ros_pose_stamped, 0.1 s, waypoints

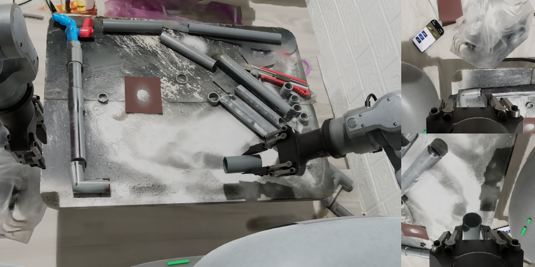R 342 -98 72, 11 60 -79, -98 -4 -17, 32. L 343 267 126, 0 -20 -98, 100 0 0, 44. Camera -6 209 841, 46 -25 -85, -12 -97 22
right_pose: {position: {x: 0.3422, y: -0.0984, z: 0.0719}, orientation: {x: -0.702, y: 0.635, z: 0.168, w: 0.275}}
right_gripper: {position: 0.0319}
left_pose: {position: {x: 0.3426, y: 0.2669, z: 0.1260}, orientation: {x: 0.705, y: 0.702, z: -0.073, w: 0.070}}
left_gripper: {position: 0.0442}

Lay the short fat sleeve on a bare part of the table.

right_pose: {position: {x: 0.3400, y: -0.0980, z: 0.0694}, orientation: {x: -0.696, y: 0.637, z: 0.173, w: 0.285}}
right_gripper: {position: 0.0191}
left_pose: {position: {x: 0.3425, y: 0.2664, z: 0.1257}, orientation: {x: 0.706, y: 0.701, z: -0.074, w: 0.069}}
left_gripper: {position: 0.0451}
